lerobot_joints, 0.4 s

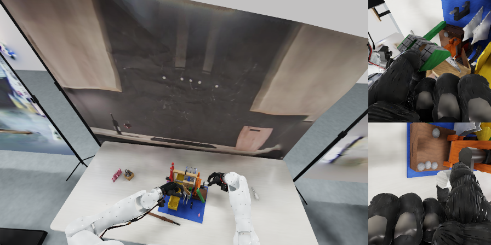R joints -65 -64 80 -80 -31 14 65, 493 -190 137, -23 88 -42, -68 16 72, 15, tips 0 -126 181, -6 -160 180, -4 -125 121, 9 -127 111, 20 -126 101. L joints 55 -40 -23 -111 -14 11 1, 386 -22 201, -25 -95 -16, 91 -17 -39, 0, tips 12 134 178, 3 155 177, 1 125 124, 13 124 111, 23 124 101. Camera -57 -39 1274, 71 3 -71, 5 -100 1
{"right_j1.pos": -65.3, "right_j2.pos": -64.2, "right_j3.pos": 80.1, "right_j4.pos": -79.6, "right_j5.pos": -31.4, "right_j6.pos": 14.0, "right_j7.pos": 64.7, "right_grip.pos": 16, "right_thumb_x.pos": -0.2, "right_thumb_y.pos": -125.6, "right_thumb_z.pos": 181.3, "right_index_x.pos": -6.4, "right_index_y.pos": -160.1, "right_index_z.pos": 180.0, "right_middle_x.pos": -3.8, "right_middle_y.pos": -124.9, "right_middle_z.pos": 120.6, "right_ring_x.pos": 8.8, "right_ring_y.pos": -127.4, "right_ring_z.pos": 110.5, "right_little_x.pos": 19.9, "right_little_y.pos": -125.6, "right_little_z.pos": 100.6, "left_j1.pos": 54.7, "left_j2.pos": -39.7, "left_j3.pos": -23.3, "left_j4.pos": -110.5, "left_j5.pos": -13.7, "left_j6.pos": 11.2, "left_j7.pos": 0.7, "left_grip.pos": 0, "left_thumb_x.pos": 11.6, "left_thumb_y.pos": 133.8, "left_thumb_z.pos": 177.9, "left_index_x.pos": 3.0, "left_index_y.pos": 154.7, "left_index_z.pos": 177.3, "left_middle_x.pos": 1.1, "left_middle_y.pos": 124.5, "left_middle_z.pos": 123.9, "left_ring_x.pos": 12.9, "left_ring_y.pos": 124.4, "left_ring_z.pos": 111.1, "left_little_x.pos": 23.2, "left_little_y.pos": 123.7, "left_little_z.pos": 101.0}

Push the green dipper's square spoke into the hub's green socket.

{"right_j1.pos": -65.3, "right_j2.pos": -64.2, "right_j3.pos": 80.1, "right_j4.pos": -79.6, "right_j5.pos": -31.4, "right_j6.pos": 14.0, "right_j7.pos": 64.7, "right_grip.pos": 0, "right_thumb_x.pos": -0.5, "right_thumb_y.pos": -125.7, "right_thumb_z.pos": 181.4, "right_index_x.pos": -6.6, "right_index_y.pos": -160.6, "right_index_z.pos": 180.2, "right_middle_x.pos": -3.8, "right_middle_y.pos": -124.9, "right_middle_z.pos": 120.6, "right_ring_x.pos": 8.8, "right_ring_y.pos": -127.4, "right_ring_z.pos": 110.5, "right_little_x.pos": 19.8, "right_little_y.pos": -125.6, "right_little_z.pos": 100.5, "left_j1.pos": 53.7, "left_j2.pos": -41.3, "left_j3.pos": -23.3, "left_j4.pos": -107.9, "left_j5.pos": -13.5, "left_j6.pos": 10.3, "left_j7.pos": -0.2, "left_grip.pos": 0, "left_thumb_x.pos": 11.2, "left_thumb_y.pos": 133.7, "left_thumb_z.pos": 178.1, "left_index_x.pos": 2.8, "left_index_y.pos": 155.1, "left_index_z.pos": 177.6, "left_middle_x.pos": 1.2, "left_middle_y.pos": 124.5, "left_middle_z.pos": 124.0, "left_ring_x.pos": 12.8, "left_ring_y.pos": 124.4, "left_ring_z.pos": 111.1, "left_little_x.pos": 23.3, "left_little_y.pos": 123.7, "left_little_z.pos": 101.2}
